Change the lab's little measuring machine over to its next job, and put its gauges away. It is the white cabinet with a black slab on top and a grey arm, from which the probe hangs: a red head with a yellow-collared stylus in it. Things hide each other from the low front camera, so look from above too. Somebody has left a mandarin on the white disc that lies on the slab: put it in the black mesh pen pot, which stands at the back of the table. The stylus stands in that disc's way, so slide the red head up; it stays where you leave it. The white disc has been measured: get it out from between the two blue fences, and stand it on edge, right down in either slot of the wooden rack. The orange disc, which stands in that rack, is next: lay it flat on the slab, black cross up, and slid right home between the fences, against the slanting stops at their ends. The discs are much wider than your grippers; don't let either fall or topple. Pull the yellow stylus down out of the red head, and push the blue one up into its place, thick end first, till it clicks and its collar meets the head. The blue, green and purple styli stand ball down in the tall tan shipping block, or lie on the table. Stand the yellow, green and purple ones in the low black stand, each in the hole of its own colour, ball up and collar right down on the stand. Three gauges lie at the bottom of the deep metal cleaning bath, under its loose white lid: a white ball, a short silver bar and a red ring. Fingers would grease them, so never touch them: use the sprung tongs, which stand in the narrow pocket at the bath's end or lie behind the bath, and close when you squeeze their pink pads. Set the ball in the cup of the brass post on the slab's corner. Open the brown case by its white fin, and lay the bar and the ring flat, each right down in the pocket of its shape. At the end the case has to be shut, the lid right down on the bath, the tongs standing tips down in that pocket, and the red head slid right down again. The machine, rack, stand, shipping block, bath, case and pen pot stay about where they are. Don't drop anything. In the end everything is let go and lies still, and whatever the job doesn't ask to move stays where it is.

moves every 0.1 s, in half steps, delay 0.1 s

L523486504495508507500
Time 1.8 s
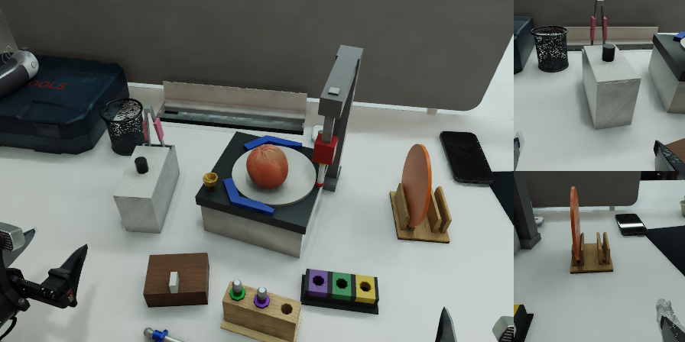C544 R570619306514514598599500486088 L429619337532515594595498468087

L548474507490516512500
L568448518489522516500
L576438525490524520500
L571444530490522520500
L563454531487518519500
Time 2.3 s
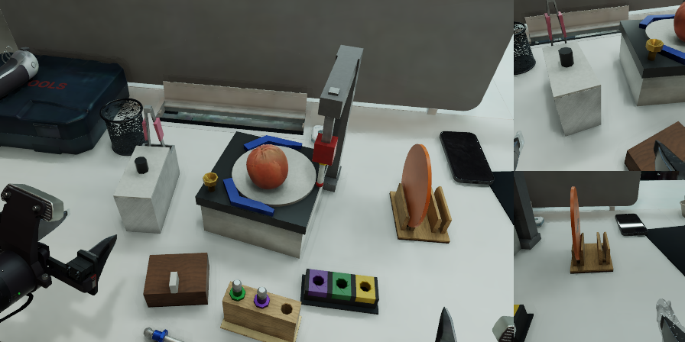C544 R570619306514514598599500486088 L443612339544530585588504453087

L552468527487516517500
L552470529486516515500
L555470535484516513500
L560468536484518513500
L560474538484518511500
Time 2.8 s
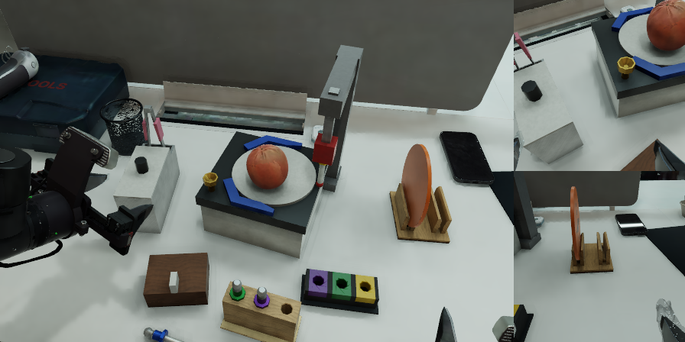C544 R570619306514514598599500486088 L458603349549548573580508441087

L560480538484518511500
L560482538484518511500
L562484537485520509500
L564490537485520509500
L563492535483520509500
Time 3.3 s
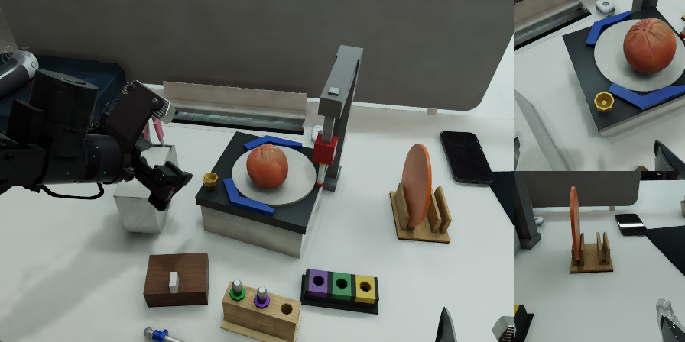C544 R570619306514514598599500486088 L472600359553560560572506430087

L567496532485522509500
L568500528487522506500
L569504524487522506500
L569504520487524506500
L564504515489522506500
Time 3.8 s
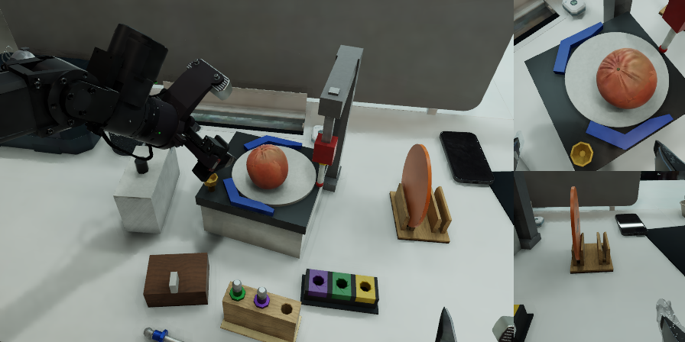C544 R570619306514514598599500486088 L489600368556569545560503420087

L554508508491520506500
L543506504492516503500
L527500501494512501500
L522500498496510501500
L524498498496510501500
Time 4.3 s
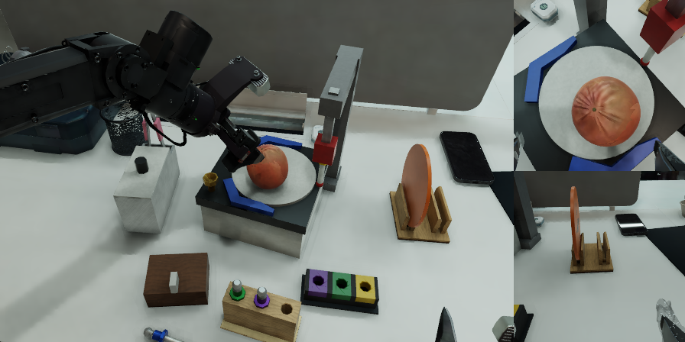C544 R570619306514514598599500486088 L497602370558573536552501415087

L524500498496510501500
L520500496496508501500
L518500497498508500500
L518498497498508500500
L518498497498508500500
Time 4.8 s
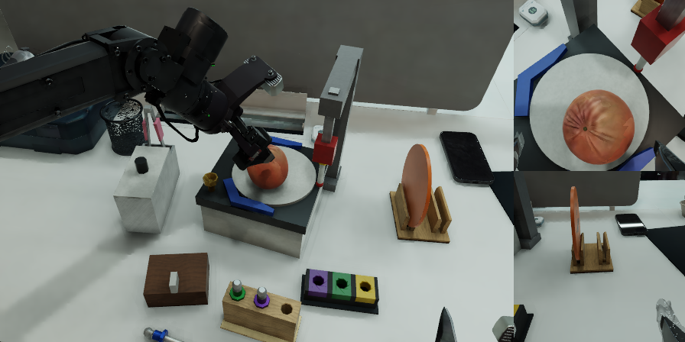C544 R570619306514514598599500486088 L502603371558575532548500412087

L516498497498508498500
L509498496498506498500
L505496495
L503494495
L503494495
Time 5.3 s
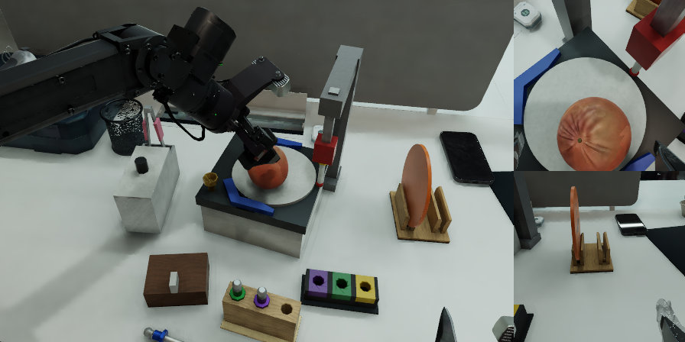C544 R570619306514514598599500486088 L504603371558576530546500411087

L503496495
L503498495
L503496495
L503496495
L503496495
L503496495
L503496495
L503496495
L503496495
L503496495
L502498498
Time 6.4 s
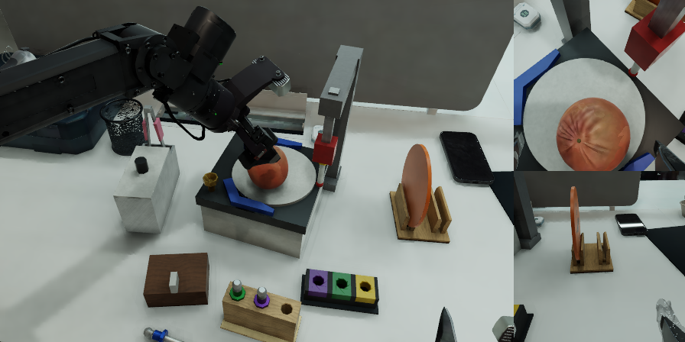C544 R570619306514514598599500486088 L504603371559576530546499411087

L502498498
hold
hold
L504510501
L509522502
L511530504
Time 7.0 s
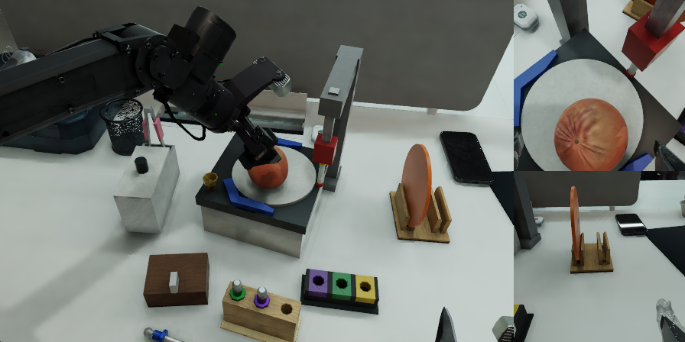C544 R570619306514514598599500486088 L504605371559575529545499411087

L511530504
L509522504
L505510505
L505510505
L505512503
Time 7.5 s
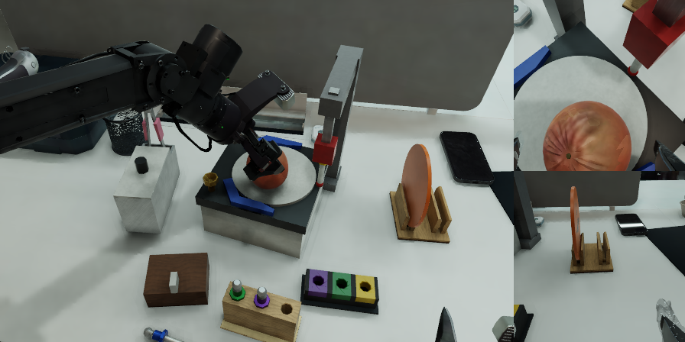C544 R570619306514514598599500486088 L506609371559575528544499410087

L505518503
L505518503
L505512505
L503506504
L503502504
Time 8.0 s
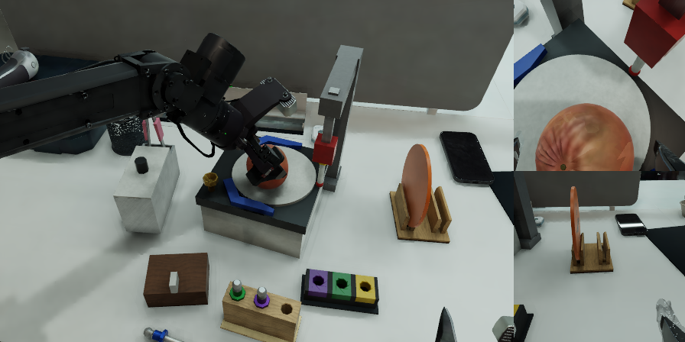C544 R570619306514514598599500486088 L507612371559575528544499410087

hold
hold
hold
hold
L500500502502498500460
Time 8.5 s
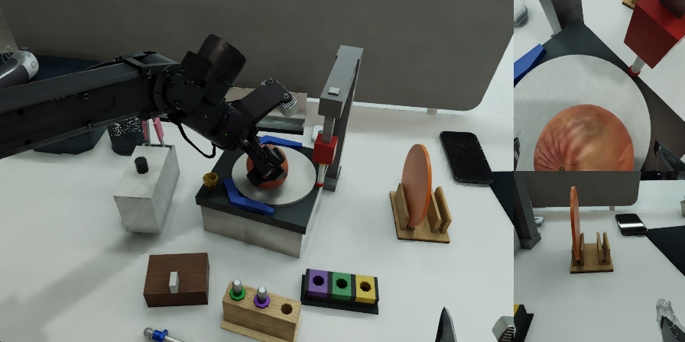C544 R570619306514514598599500486088 L507612371559575528544499410087

L498500502500498500460
L498500500500500500460
L498500498500500500460
L500500498500500500460
L498500498498500500460
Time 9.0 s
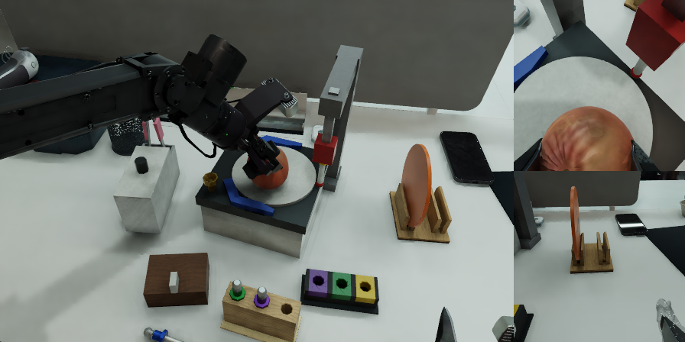C544 R570619306514514598599500486088 L507612372559575529544500410055

L498500498498500500460
hold
hold
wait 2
L498472498
L495446497500498500490
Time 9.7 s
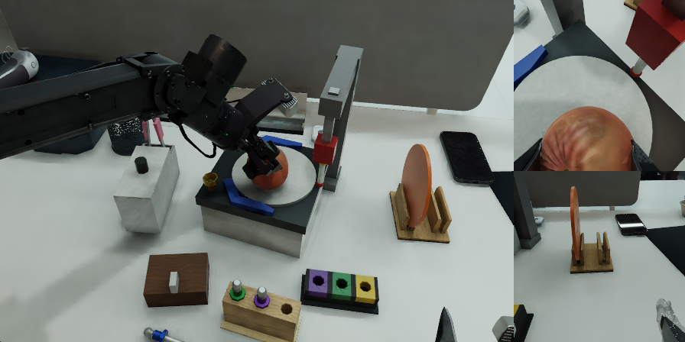C544 R570619306514514598599500486088 L507612371558576528544499410054

L469434487504484501490
L441438480505470503490
L425446481507464505490
L427450489509466504490
L434462496509470504490
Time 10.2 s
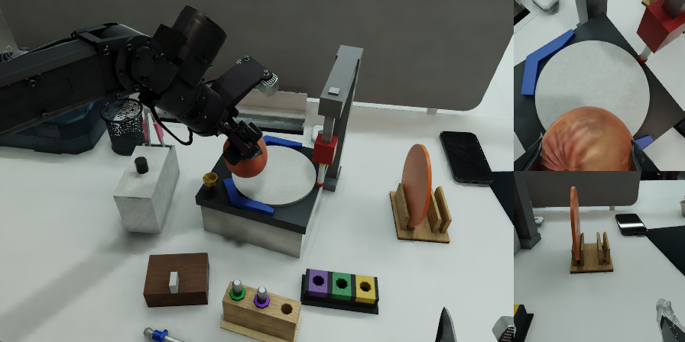C544 R570619306514514598599500486088 L495600368550577539560503420054

L433464500509472502490
L428462507509472502490
L425458510511472502490
L424462516513474502490
L424466520511476502490
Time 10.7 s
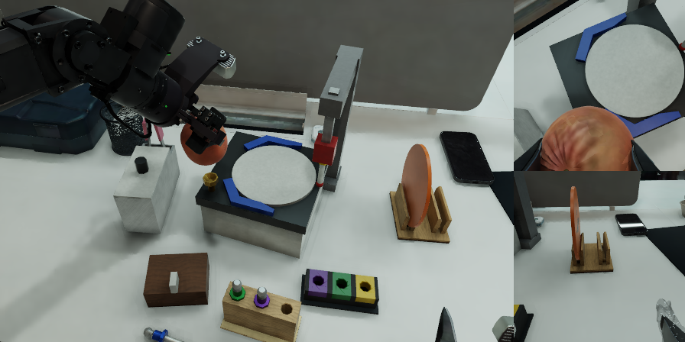C544 R570619306514514598599500486088 L479592368539576552574508433054

L424466526511478502490
L424470530512478500490
L427472536512480498490
L430474541512480498490
L433478547514482497490
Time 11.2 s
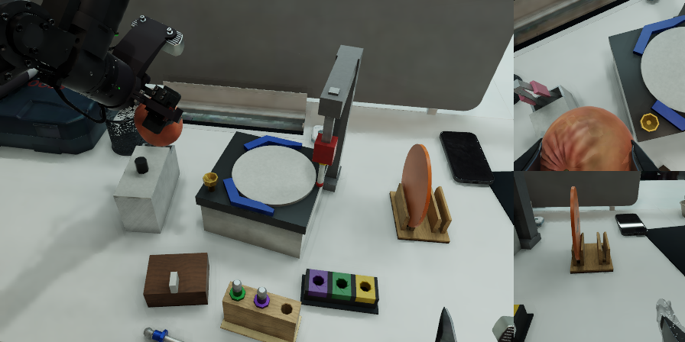C544 R570619306514514598599500486088 L462588375528574561584511447054

L436482552513482495490
L439484554513482495490
L446492559511482494490
L451500564509482494490
L453504566507482493490
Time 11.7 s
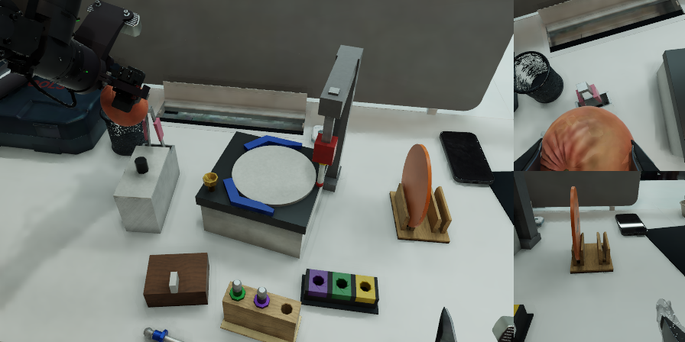C544 R570619306514514598599500486088 L447589386521571567591511460054

L456504567509482492490
L458506569509480492490
L460510570507480493490
L464516570504478491490
L466518569504476491490
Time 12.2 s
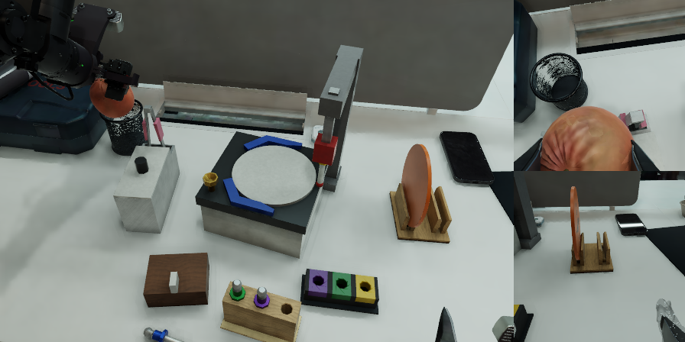C544 R570619306514514598599500486088 L437595401513571569596506475054

L468520569505474493490
L470524567505474493490
L473522562503476495490
L477518553503478495490
L481512542504480497490
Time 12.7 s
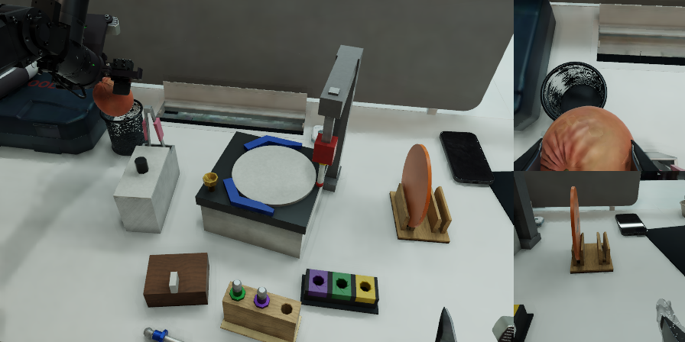C544 R570619306514514598599500486088 L432604414506573568600501491054

L485502527504486497490
L486500523504488499490
L486500523504490499490
L488502523504490499490
L487502519502490500490
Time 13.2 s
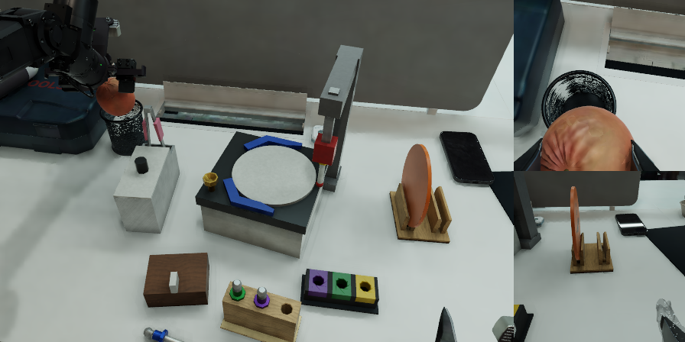C544 R570619306514514598599500486088 L431608419502573568600499498054

L487498519502490502490
L487498519504490501490
L489498516504490501490
L489498516504492501490
L490492512504494501490
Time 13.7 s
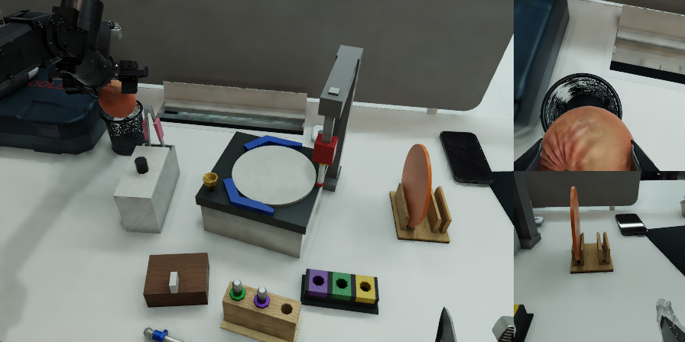C544 R570619306514514598599500486088 L430610422499574567600498502054

L491490508504496501490
L491488506504496501490
L491488508506496501490
L491488508506496501490
L493488507506496501490
L493488507506496501490
L493488507506496501490
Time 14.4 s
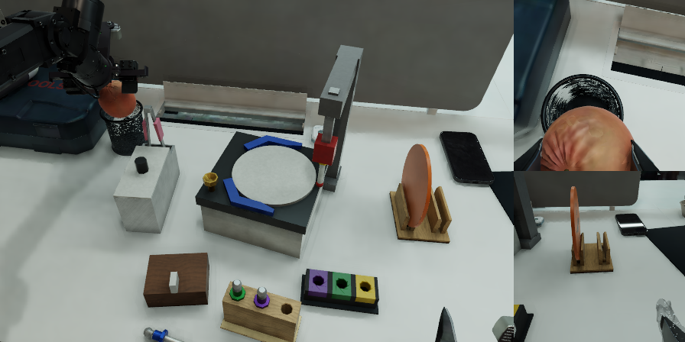C544 R570619306514514598599500486088 L429611422499575566600498503054

L493488507507498503490
L493488507507498503490
L493486507507498503490
L493484507506496501490
L493486507506496501490
L493486507506496501490
L493484507507498503490
L493484507507498503490
L493486507507498503490
L493486507506496501490
L493486507506496501490
L493486507506496501490
L493486507507498503490
L493486507507498503490
L493484507507498503490
L493486507506496501490
L493486507506496501490
L489488527507496503490
L484490546507498503490
L480504548504498501490
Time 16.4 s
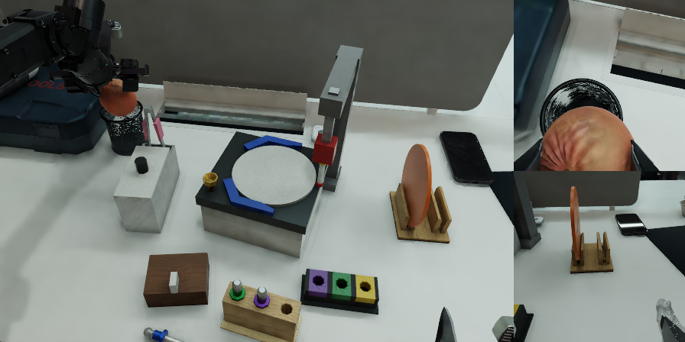C544 R570619306514514598599500486088 L429610426499574568600498504054

L481518540498496502490
L490528524496498503490
L496536511494500501490
L497538507494500501490
L495542507494500501490
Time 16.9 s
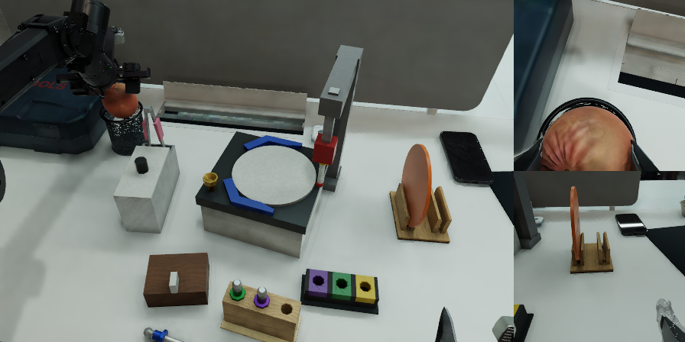C544 R570619306514514598599500486088 L427620430498578563600498505054

L493536507494498501490
L493530507496498501490
L495522507496498501490
L495506507
L495504505
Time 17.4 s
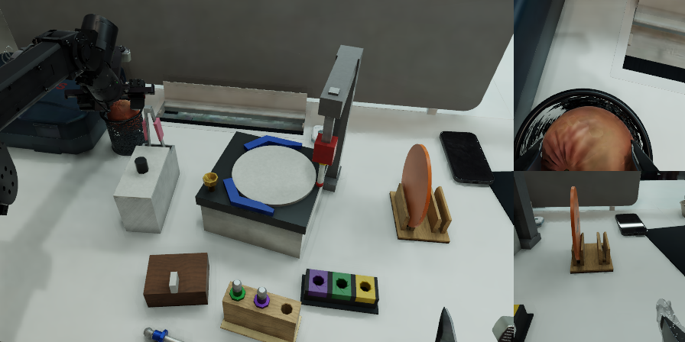C544 R570619306514514598599500486088 L427629431498582558600498505054

L495504507502500500490
L495506507
L496504509502498500490
L496506509500498502490
L497510507
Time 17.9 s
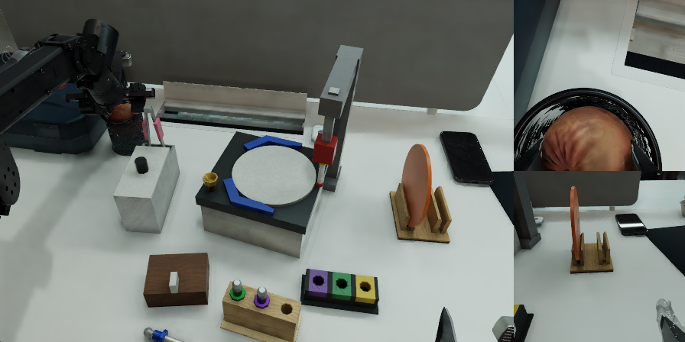C544 R570619306514514598599500486088 L427631431499582557600498505054

L496508501
L496506501
L498506498
L498506498
L498506498
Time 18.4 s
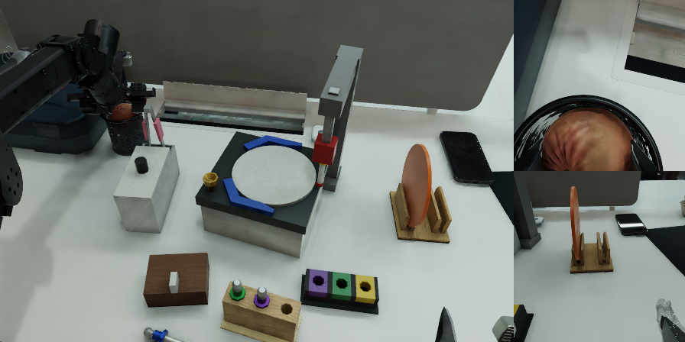C544 R570619306514514598599500486088 L427631432499582557600498505054

L497506496
L497506496
L497506496
L497506496
L497506496
L497506496
L497506496
L497506496
L497506496
L497506496
L497506496
L497506496
L497506496
L497506496
L497504496
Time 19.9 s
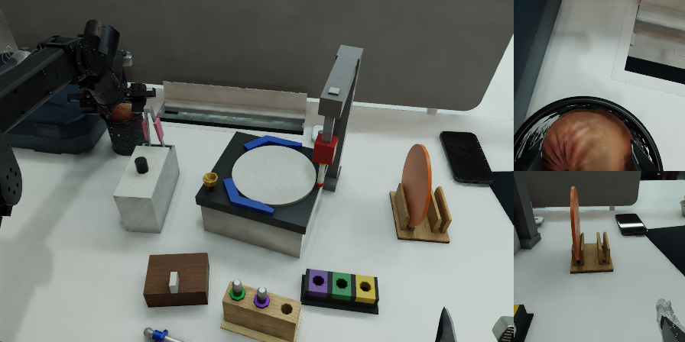C544 R570619306514514598599500486088 L427631432499582558600498505054

L497504496
L497506496
L497504496
L497504496
L497504496
L499504496
R486498511498484498495 L499504496
R472496524495468497495 L497502496
R458482534497456496492 L497500496
R454470539501454494494 L499498496
R455464545501454492492 L499498496496500501514
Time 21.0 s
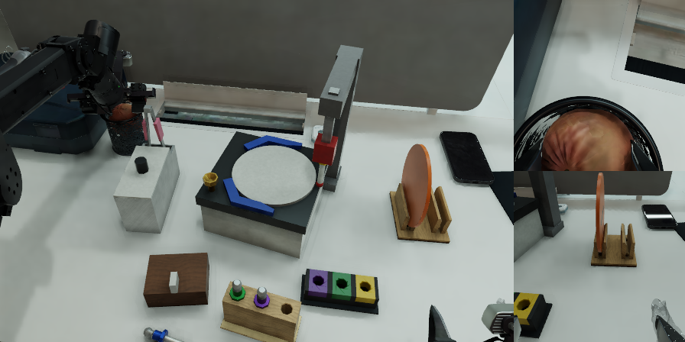C544 R565620312493521597600501507078 L427631432498582557600498505054

R458464546501454492495 L498496498498500500508
R459462554501456494493 L498480500502500500511
R458462561499456494495 L500470498502500500505
R472472538501470494500 L498472498
R474472537501474496495 L498460502510500500506
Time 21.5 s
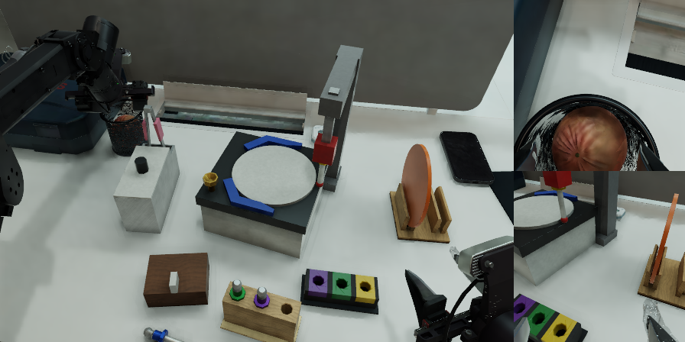C544 R557613324463525590592499538070 L427629431498583556600499505065

R473472550497470496495 L498450502516500501505
R473474550497472496500 L499440508520500500500
R472476548497472496494 L500448512516500501500
R471476554495470497495 L500468512510500500500
R472474556497470496500 L501480508506500501500
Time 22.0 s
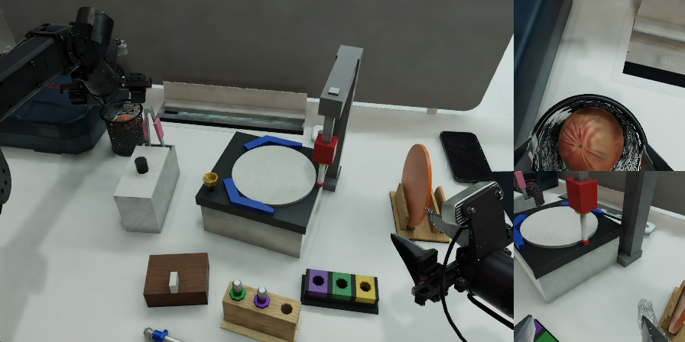C544 R552607337446528579582498557061 L427624430498580560600499505069

R470478556498468498494 L499482508506500499500
R466480557496466501494 L499484508
R467480555496468501500 L499484508
R465484553498466500500 L499484508
R465488553498464502500 L499486506
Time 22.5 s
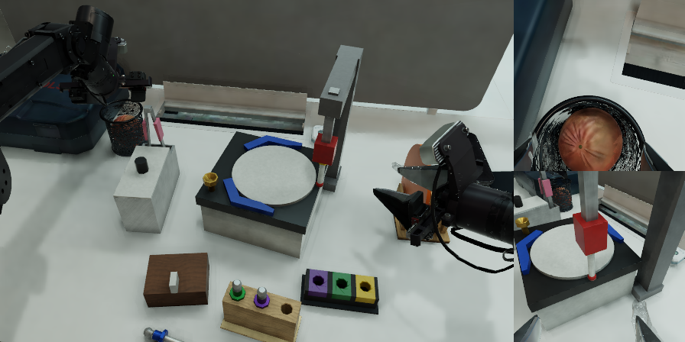C544 R546602353429530564567498574055 L427623430498579561600499505069

R469492540498470502500 L499486506
R469498530498470502500 L499486506
R470498526501470504500 L499486508
R471502522501472504500 L499486508
R477500510499478504500 L499486506
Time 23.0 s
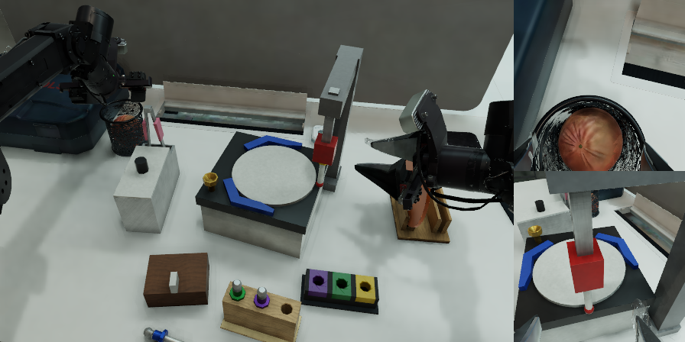C544 R540603364417529547549500587055 L427623430498579561600499505069

R479500506501480504500 L499486506
R480500504501482504500 L499484508
R482502503501484504500 L499482508506500501500
R484500501501484504500 L499482508506500501500
R484498501501484504500 L499484508506500499500
